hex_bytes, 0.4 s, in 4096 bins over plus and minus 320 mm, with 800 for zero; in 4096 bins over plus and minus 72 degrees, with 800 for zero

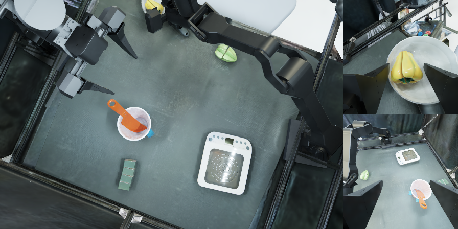R -105 463 125, 67 63 -40, -52 2 -85, 86. L -50 732 423, -67 51 53, 73 33 60, 62. Camera 774, 0 100 8, 100 0 0

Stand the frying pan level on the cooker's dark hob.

8008008008008008000008A27CA7357E17B67C1479
